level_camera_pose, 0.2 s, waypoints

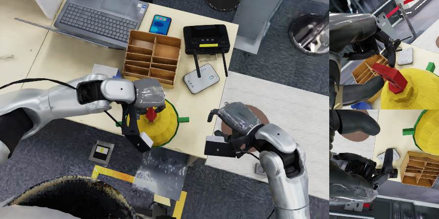R 144 753 173, -38 93 -3, -50 -17 85, 30, tips 67 128 80, 21 158 113, 8 114 53, -11 115 52, -33 111 53. L -43 773 227, 2 100 0, -100 2 -7, 23, tips 45 -113 92, 15 -138 114, -6 -101 57, -21 -103 55, -45 -99 55. Camera 1002, 0 96 29, 100 0 0
R536688293462593497450483585030t500500500i500500500m500500500r500500500l500500500 L489693307502600500400502493023t500500500i500500500m500500500r500500500l500500500

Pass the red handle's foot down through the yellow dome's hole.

R536688293462593497450483585035 L489692307502600500400502493029
